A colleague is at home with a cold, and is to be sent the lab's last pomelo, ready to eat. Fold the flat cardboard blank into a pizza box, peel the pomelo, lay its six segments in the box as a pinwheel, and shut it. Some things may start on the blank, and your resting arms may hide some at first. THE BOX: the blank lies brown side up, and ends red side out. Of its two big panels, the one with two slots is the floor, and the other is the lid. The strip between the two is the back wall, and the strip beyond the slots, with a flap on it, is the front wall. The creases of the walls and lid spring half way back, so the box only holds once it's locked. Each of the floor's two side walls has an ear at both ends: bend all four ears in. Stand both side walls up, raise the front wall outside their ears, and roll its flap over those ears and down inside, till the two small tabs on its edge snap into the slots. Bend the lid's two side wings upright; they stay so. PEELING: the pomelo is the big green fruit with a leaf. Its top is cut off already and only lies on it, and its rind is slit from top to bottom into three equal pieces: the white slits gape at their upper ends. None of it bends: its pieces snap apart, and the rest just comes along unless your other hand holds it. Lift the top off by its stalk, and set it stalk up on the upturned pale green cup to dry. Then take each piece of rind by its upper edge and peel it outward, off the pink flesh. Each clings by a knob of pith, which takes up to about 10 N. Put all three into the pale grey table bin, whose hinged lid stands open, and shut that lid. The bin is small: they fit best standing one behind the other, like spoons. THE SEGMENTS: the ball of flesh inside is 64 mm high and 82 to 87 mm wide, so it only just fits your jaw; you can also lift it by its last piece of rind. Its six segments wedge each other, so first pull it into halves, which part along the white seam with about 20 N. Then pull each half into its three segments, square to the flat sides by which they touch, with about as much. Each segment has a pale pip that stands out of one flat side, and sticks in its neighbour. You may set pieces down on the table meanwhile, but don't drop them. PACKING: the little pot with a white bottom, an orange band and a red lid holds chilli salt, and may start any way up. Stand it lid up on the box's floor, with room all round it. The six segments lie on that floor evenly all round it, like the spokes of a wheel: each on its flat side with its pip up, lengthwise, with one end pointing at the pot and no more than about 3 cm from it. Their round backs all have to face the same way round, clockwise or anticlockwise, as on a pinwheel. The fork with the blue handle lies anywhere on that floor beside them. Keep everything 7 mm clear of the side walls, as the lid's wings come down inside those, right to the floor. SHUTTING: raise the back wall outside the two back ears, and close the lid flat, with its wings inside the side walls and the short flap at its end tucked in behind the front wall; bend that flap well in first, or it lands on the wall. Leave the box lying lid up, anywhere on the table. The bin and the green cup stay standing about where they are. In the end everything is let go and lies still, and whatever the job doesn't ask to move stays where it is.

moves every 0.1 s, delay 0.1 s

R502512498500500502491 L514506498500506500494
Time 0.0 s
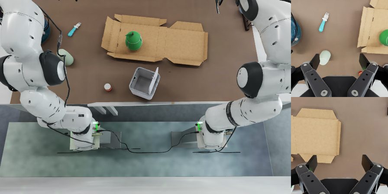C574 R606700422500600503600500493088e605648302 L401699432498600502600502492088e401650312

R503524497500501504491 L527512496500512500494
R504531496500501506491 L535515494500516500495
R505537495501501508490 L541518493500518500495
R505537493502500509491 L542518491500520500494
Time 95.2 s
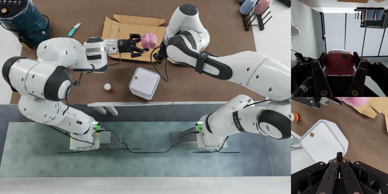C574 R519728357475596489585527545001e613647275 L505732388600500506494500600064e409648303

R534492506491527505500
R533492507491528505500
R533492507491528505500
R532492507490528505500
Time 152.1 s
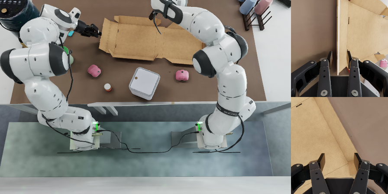C574 R510759456466593512550508586061e574675338 L424768427565575509576435493036e401654322

R474505515502471502507 L501498505505499498500
R475508516502471502500 L501498505505499498500
R478515515503475502505 L501498505505499498500
R483520514503480502500 L500499503504499498500
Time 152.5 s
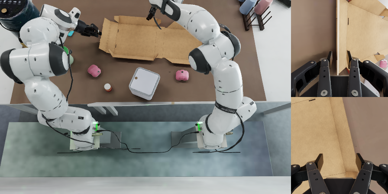C574 R505761458464593503529508595067e573683344 L425767428566575510575435493036e401654322

R487521512502484502500
R490514509502488502500 L500501499
R493509507502491502500 L500501498
R495506505502494503500
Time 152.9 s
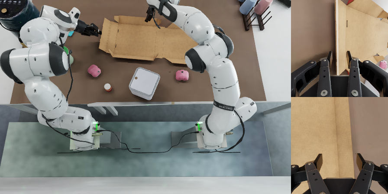C574 R502768460465594500517506598070e571692350 L425767429566574512575434491036e401654322

R496504503501495503500 L499501498
R497504502501495503500 L499501498
R496505502501495503500
R496506503501496503500
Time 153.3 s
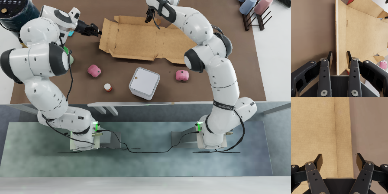C574 R502771460465594499515507599070e571694351 L425767429566574513575434491036e401654322

R496506503502496503500
R495503504502496503500
R495500504502496504500
R495498504502496504500 L501498500
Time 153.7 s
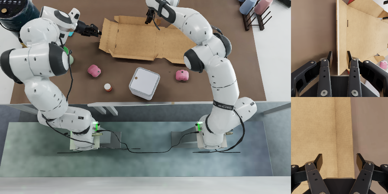C574 R502773460465594498515507599070e571695351 L424768429566574513575434491036e401654322

R495497504502496504500 L501498500
R495497505502497504500 L501498500
R495496504502497504500 L501498500
R495496504502497504500 L501498500
R495497504502497504500 L501498500
R495497504502497504500 L501498500
R494496504502497504500
R494496504502496504500
R494496504502496504500
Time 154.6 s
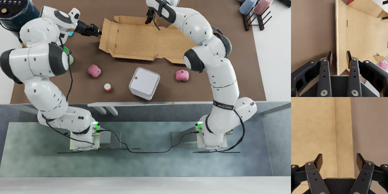C574 R502773460465594498515507599070e571695351 L425767429567573513575434491036e401654321

R495497504502497504500
R495497504502497504500
R495497504502497504500
R494504504502496504500 L505507500
R494510505502496504500 L509513500
R494517505502497503500 L514519501
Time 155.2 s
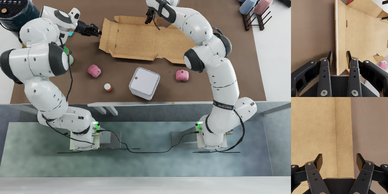C574 R502774460464593498513507599070e571696351 L426768429567573513574434491036e401654322

R494520505502497503500 L516524502
R493521505502497502500 L516527503
R493520504502497503500 L516529504500500501500
R494513504502498503500 L511524505
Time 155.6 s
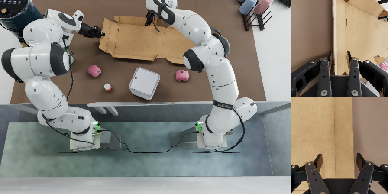C574 R501781461465594498513507599070e570698352 L430772428567573514574433492036e402655323

R495505504501498503500 L507517505
R495499500501498503500 L503511504
R494496496501498503500 L501507505
R494496492501498503500 L501506505500501500464
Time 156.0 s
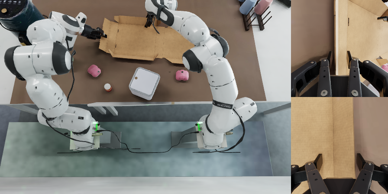C574 R501783461465594499513506599070e570700353 L432775428567573514574434493036e403656324

R494496488501498503500 L501506505500501500464
R496496488501498503500 L501506504500501500467
R497495488501498502500 L501506504500501500484
R498492486500498502500 L501506504
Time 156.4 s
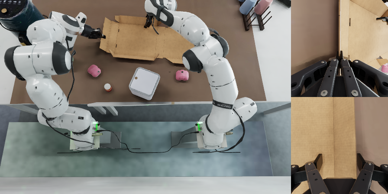C574 R500784460464593499513506599070e570699352 L432775428567573514574433493004e403656324

R497490483500498502500 L501506504
R497487482500498502500 L501506504
R498485482501498502500 L501506504
R498483482501498502488 L501505505
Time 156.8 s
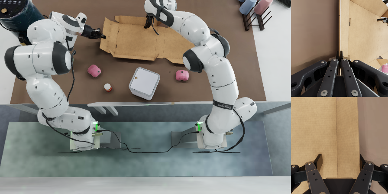C574 R500783459464593499513506599070e570697351 L432776428567573514574433493004e403656325

R499483482500498502488 L501503505
R499484482500498502477 L501501504
R499486481499497502487 L501499504
R499491485499497502479 L500499504
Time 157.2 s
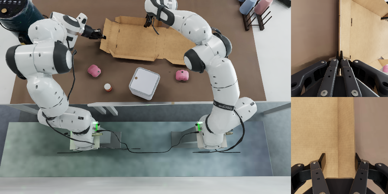C574 R500780458464593500513505599053e570693350 L432777428567573513574434492004e403657326

R499496488499497501489 L500499504
R499499492499497501482 L500499504
R499500494499498501490 L500498504
R499500494499498501491 L500498504
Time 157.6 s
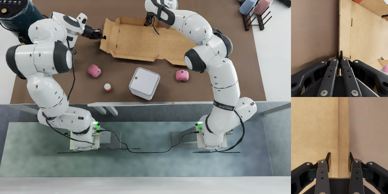C574 R500779457464593500513505599033e571692349 L432777428567573513574434492004e403657326

R499500494 L500498503
R499500494 L500498503
R499500494 L500498503
R499500494 L500498503
R499499497499498501472 L500498503
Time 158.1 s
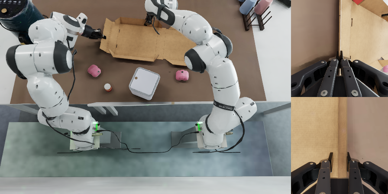C574 R500779457464593500512505599028e571692349 L432777429567573513574434492004e403657326

R500498501499498502472 L500498503
R500498503499499502472 L500498502
R499497503499500502488 L500498501
R499497503
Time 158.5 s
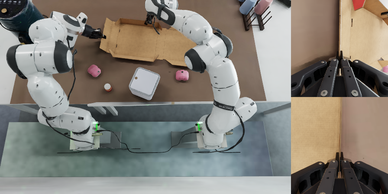C574 R501779457464593499511505599004e571692350 L432777429567573513574434491004e404657326

R498498503
R498498503
R498498503
R498498503
R498498503
R498498503
R498498503
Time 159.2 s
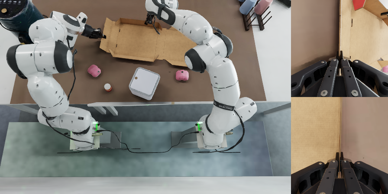C574 R501779457463593499511506599004e571692350 L432777429567573513574433491004e404657326

R498498503
R498498503
R498498502
R498498502
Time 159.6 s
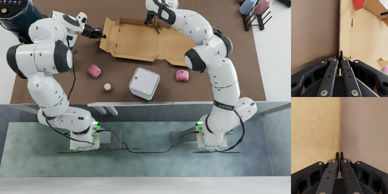C574 R501779457463593498511506599004e571693350 L432777430567573513574433492004e404657326

R499498501
R499498501
R499498501 L501500498501500509497
R499498501 L503498498502500517497
R499499501 L504497497503500524497
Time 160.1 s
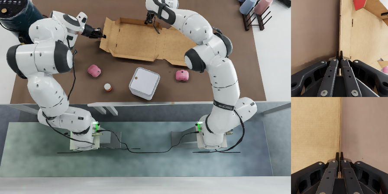C574 R500779458462593498511506599004e571693350 L432777430565575514576435492004e404657326

L505494495504500527497
R498499500 L504494493505500528497
R497499499 L503495492505501528497
R496499499 L502496492505501527497
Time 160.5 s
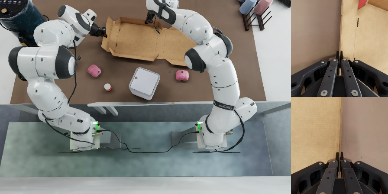C574 R501779458462593498511506599004e571693350 L434776431543589517591458491004e408654321

R496499499 L502496493504502527497
R497499499 L502498493504502527497
R497499499 L502498494504502527497
R497499499 L502499494505502527497
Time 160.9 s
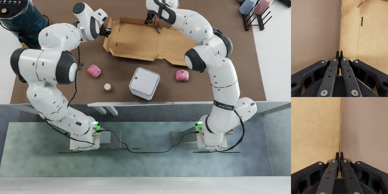C574 R501779458462593498510506599004e571693350 L435775430516597520599486490004e411653317

R497499499 L502500494505502527497
R498499500 L502501495505502526497
R498499500 L502501495504502526497
L502502497503503527497
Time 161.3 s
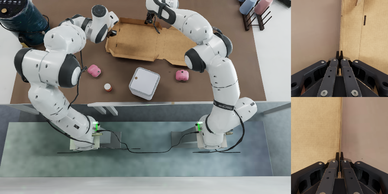C574 R500779458462592498510506599004e571693350 L437774429489596525599513491004e415653315

L502502500503503529497
R501499502 L502504503503503530497
R502500503 L502506505503503531497
R503500503 L501507506501503523497
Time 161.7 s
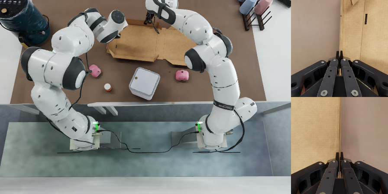C574 R499778457462592497509507599004e571693350 L439773427462588529591541493004e420654316

R503500503 L499507507500503515497
R503499503 L496505509500504509497
R501499502 L494502509500504506497
R500499502 L494501507500504505537
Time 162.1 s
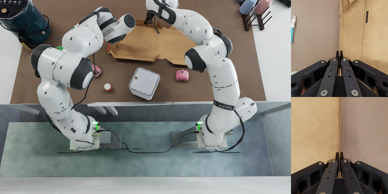C574 R500779457462592497510507599004e571694351 L440775427455584528587549493004e425656317

L494500507500503505537
L494500507500503505535
L495501507500504505522
L496501506500504505508
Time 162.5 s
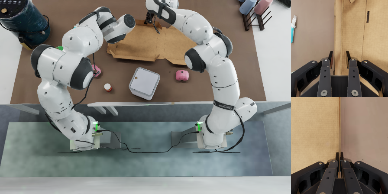C574 R500778458461592498510507599004e571694351 L439775427454584528587549493036e425656318

L497501506500504505500
L497501506500504505500
L497501506500504505500
L497501506500504505500
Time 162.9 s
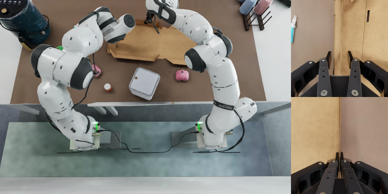C574 R500778458461592498510506599004e571694351 L439775427454584528587549493040e425657318

L497501506500504505500
L497501505500503504500
L499501504500502503500
R501501499 L500500503
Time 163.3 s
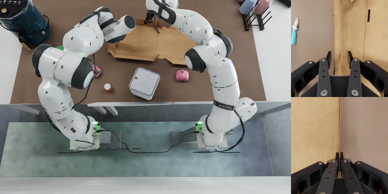C574 R500778458461592499510506599004e571694351 L439775428452583530585552491040e425657318

R501501499
R502501499 L507486496
R502501499 L514474491
R502501499 L521463487
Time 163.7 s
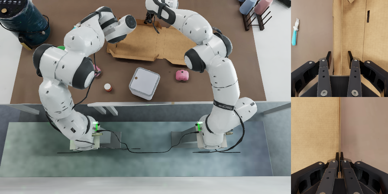C574 R500778458462592499511506599004e571694350 L439775428451582530584553491040e425657318

R502501499 L525460477500502494508
R502501499 L527461468499503488508
R502501499 L520469467498503486507
R508501501500497499496 L516477459497504481509
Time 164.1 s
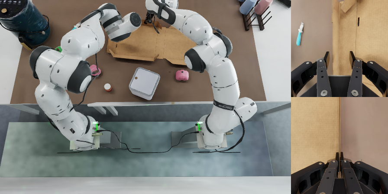C574 R500778458462592499511506599004e571694350 L447765426454583533585551491048e423654313

R514501504500495499496 L516483453496505477509
R520500506500493499496 L519487450496507473517
R524500507500490500496 L519486447497508472509
R526500508500489500496 L519486446498508471517
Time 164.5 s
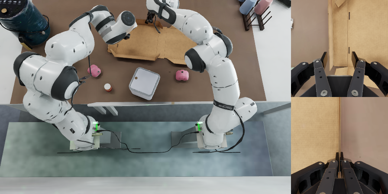C574 R503779459463593499510506599004e572694351 L454759416475591533594531486066e412649304

R526499509500488500496 L518486445498508471509
R523499509500488500496 L515492443498507473516
R520499509500488501496 L513499442499507475509
R516500509500489501496 L510502448499505480508
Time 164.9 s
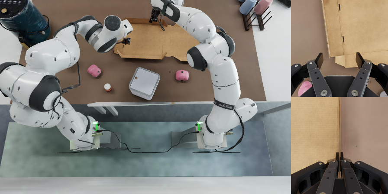C574 R509778461463593496504506600004e574694352 L460757405497594533598510481079e402646295

R510501507500491501496 L506513451499504486500
R505501505500493501496 L503521455499503490500
R502501504500494501496 L503526459499502493500
R501500503500494501496 L503528467500501494500
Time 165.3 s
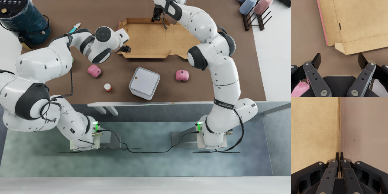C574 R512778462463593495501506600004e576696354 L462763392510594532597498477083e395646289

R501500503500494501496 L502525476500500496500
R502500502501494501496 L500522484501499496500
R502500502501494501496 L498516492
R502500502500495501496 L497515496
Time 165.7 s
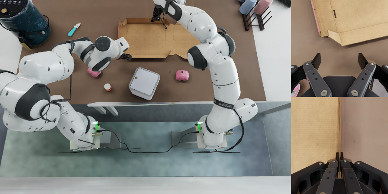C574 R512778462463593494500506600004e576696354 L463769386513594531597495476083e396646290

R502500502500495501496 L497513498
R502500502500495501496 L498512499
R502500502500495501496 L498512499
R502500502500495501496 L498512498
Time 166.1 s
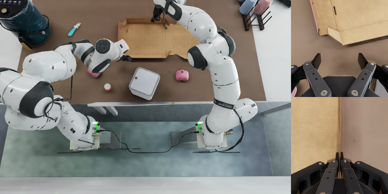C574 R512778462463593494500506600004e576696354 L462773386513594531597495476083e398646292

R502500502500495501496 L498512498
R501500502500496501496 L498510498
R500500502 L498507498
L498503498
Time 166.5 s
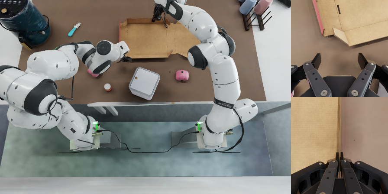C574 R513778462463593493496506600004e576697355 L463776386512594531597495476083e400646293

R498499500 L498501498
R498499500 L498500498
R498499500 L498500499
R498499500 L498500499
R498499500 L498500498
L498500498
L498500498
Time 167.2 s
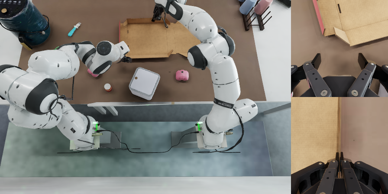C574 R513778463463593493496506600004e576698355 L463776386512594531597495476083e401646294

L498500498
L498500498
L498500498
L498500498
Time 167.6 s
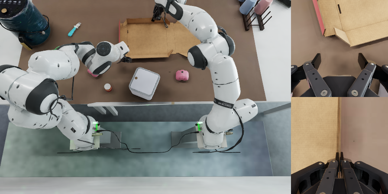C574 R513778463463592493495506600004e577698355 L462777386513594532597494477083e401646294

L499499499
hold
L500498499
L500498499
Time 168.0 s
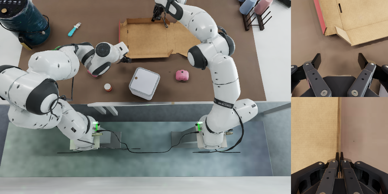C574 R513778463463592493495506600004e577698355 L462777386514594532597494477083e401646293

L500498499
L500498500
L500498500
L500498500
L500498500
L500498500
L500498500
L500498500
R500502500 L501503500
R500503500 L502509500
R500503500 L502515500500499500500
L503521500
L503525501499498501500
L504527502
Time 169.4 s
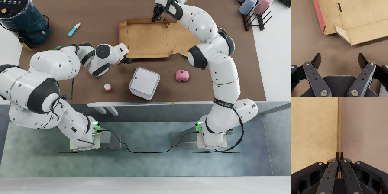C574 R513779462463592492495506600004e577699355 L462779385514593533597493478083e402646294

L504521503
L503515504
L503509508
L502505511
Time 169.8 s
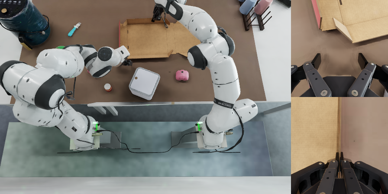C574 R513779462463592492495506600004e577699355 L463784384513594532597493479083e406647298

L502503515
L502503518500500500500
L501504520
L501505521499501499500
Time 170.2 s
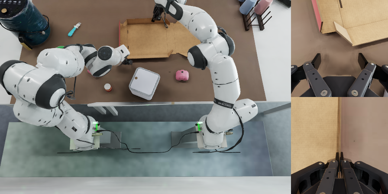C574 R513779462463592492495506600004e577699355 L463783386514594533598493479083e406647299

L501506521
L501507521499502499500
L503506520499502498500
L504506519499503497500
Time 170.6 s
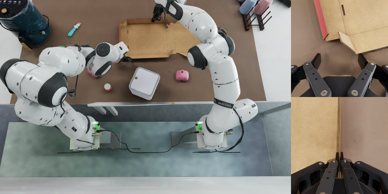C574 R513779463463592493495506600004e577699355 L462783390516593532597490480083e408647300

L504505520499503496500
L504504521499503496500
R500500498 L504503522499503495500
R500500498 L504502522499502495500
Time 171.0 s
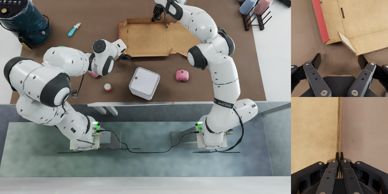C574 R513779463463592493495505600004e577699355 L462783393521593530596485478083e410648301

R500500498 L506503520498503494500
R500500497 L508503518498503494500
R500500497 L509503515498503495500
R500500497 L509503515498503494500
